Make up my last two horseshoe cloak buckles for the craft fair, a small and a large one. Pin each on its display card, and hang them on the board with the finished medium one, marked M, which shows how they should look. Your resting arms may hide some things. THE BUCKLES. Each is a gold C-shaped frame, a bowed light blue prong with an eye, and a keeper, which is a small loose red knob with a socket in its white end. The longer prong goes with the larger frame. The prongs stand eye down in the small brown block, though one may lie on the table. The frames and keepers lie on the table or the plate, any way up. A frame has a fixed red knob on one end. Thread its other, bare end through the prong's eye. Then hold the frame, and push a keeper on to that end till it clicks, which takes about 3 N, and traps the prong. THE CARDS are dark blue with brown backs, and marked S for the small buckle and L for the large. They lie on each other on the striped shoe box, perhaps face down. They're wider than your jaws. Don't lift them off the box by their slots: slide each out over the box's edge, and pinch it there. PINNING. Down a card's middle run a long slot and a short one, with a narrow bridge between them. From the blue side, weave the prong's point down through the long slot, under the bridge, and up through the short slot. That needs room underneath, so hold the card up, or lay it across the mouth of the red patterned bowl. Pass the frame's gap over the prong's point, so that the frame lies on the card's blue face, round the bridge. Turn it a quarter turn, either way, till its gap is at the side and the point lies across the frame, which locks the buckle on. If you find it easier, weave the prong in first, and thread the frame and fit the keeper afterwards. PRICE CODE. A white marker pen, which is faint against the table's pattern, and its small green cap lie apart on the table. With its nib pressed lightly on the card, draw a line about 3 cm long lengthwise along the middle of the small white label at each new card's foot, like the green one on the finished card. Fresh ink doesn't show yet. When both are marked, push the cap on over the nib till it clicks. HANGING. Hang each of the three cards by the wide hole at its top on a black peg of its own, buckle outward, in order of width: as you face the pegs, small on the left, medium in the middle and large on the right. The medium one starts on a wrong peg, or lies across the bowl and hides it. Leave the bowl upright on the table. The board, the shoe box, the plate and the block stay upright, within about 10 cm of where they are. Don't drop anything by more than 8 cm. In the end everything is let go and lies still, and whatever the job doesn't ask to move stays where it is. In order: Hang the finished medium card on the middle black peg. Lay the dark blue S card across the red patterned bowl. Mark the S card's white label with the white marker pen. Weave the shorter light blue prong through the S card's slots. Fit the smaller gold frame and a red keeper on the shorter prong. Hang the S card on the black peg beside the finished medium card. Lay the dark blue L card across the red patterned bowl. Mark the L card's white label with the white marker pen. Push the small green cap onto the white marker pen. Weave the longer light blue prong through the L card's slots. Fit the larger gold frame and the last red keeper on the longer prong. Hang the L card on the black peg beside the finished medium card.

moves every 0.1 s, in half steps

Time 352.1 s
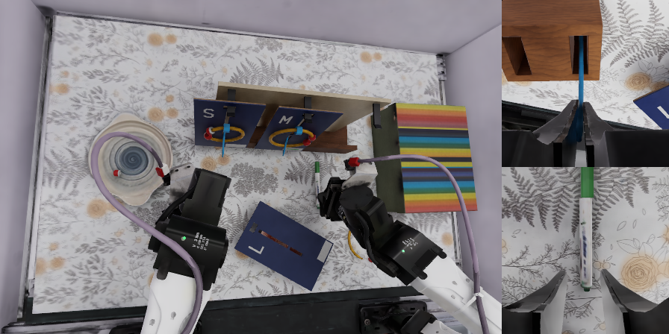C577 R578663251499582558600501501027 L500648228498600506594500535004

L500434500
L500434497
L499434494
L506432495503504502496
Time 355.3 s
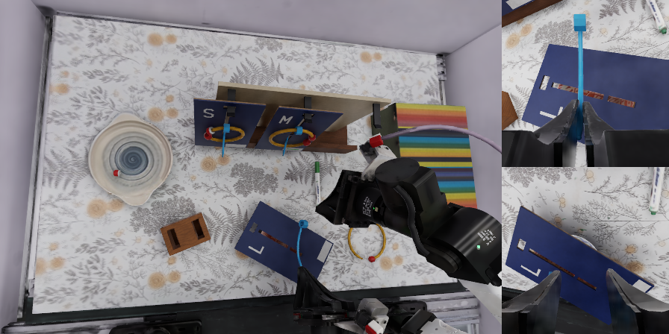C577 R565636243472592527595530495037 L553636212504536593592535482004

R478468466475502514500 L492492514515494504496
R475478469477502511500 L493492512515494504496
R472478474477500511500 L493494512512496504496
R469476477482500511500 L493498510510496503496
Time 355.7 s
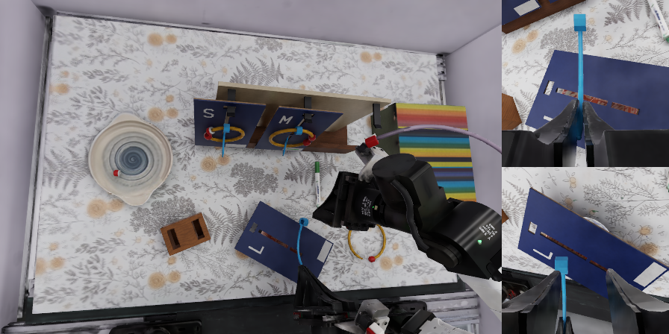C577 R562635240469593518594533491037 L552636213503531595592537485004

R473476480484500511500 L495500506506498502496
R475476479486500509500 L498498503
R474476478488498509500
R473476480488496509500
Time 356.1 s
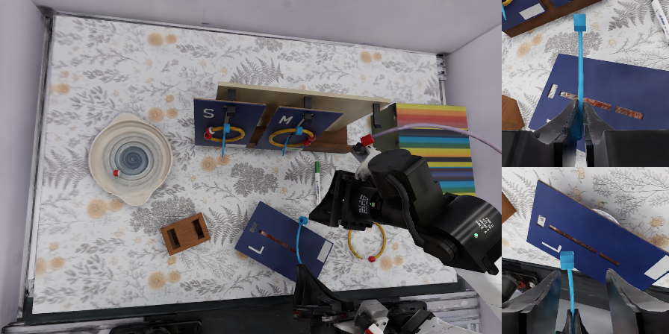C577 R560635239466593513593535488037 L552635214502529596592537487004

R472476477490496507500
R477476481492496507500
R483478482494498505500
R489480484495498506500
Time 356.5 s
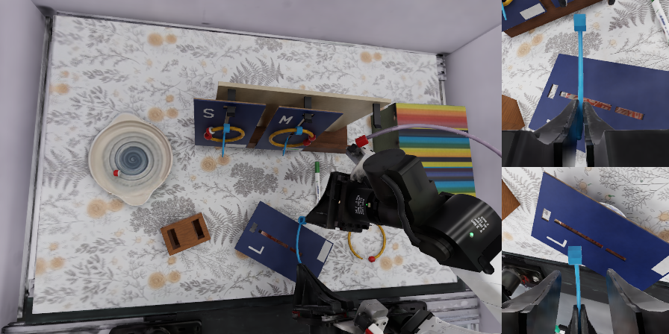C577 R558634238465593510593536488037 L552635214502529596592537487004

R490480487496498505500
R491480488
R491480488
R492482491
